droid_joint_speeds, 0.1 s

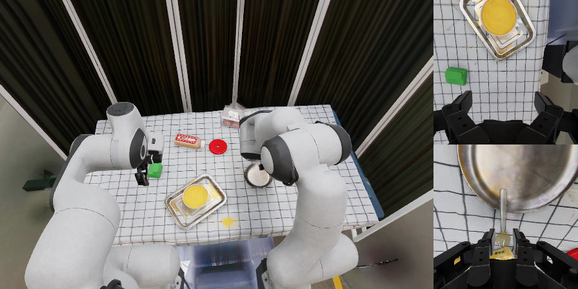R joints 11 24 4 -131 105 184 34, 531 -211 49, 41 6 -91, -15 99 -1, 26. L joints 1 -40 0 -155 1 112 46, 319 260 297, -4 1 -100, -100 0 4, 85. Camera -130 19 1108, 57 -2 -82, -4 -100 0

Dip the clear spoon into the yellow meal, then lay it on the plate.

[0.21, 0.08, -0.21, 0.07, 0.25, -0.07, -0.21, 0.69, 0.00, 0.00, 0.00, 0.00, 0.00, 0.00, 0.00, 0.00]
